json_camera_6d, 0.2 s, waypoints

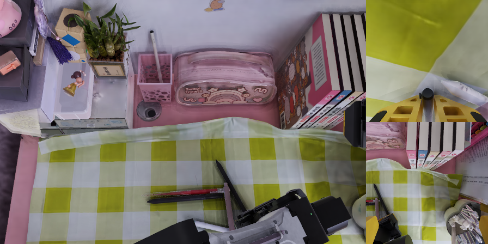R 297 -1 553, -4 -5 100, 100 -1 4, 94. L 138 200 784, -16 12 98, -89 40 -19, 9. Camera 813, 0 -39 -92
{"right": {"position": [0.297, -0.001, 0.553], "rotation": [-0.010, -0.999, -0.051, 0.999, -0.012, 0.039], "gripper": 0.094}, "left": {"position": [0.138, 0.200, 0.784], "rotation": [0.420, 0.906, -0.048, -0.894, 0.404, -0.194], "gripper": 0.009}}

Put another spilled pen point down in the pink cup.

{"right": {"position": [0.297, -0.001, 0.552], "rotation": [-0.011, -0.999, -0.052, 0.999, -0.013, 0.039], "gripper": 0.094}, "left": {"position": [0.138, 0.182, 0.752], "rotation": [0.442, 0.896, -0.052, -0.886, 0.426, -0.184], "gripper": 0.000}}
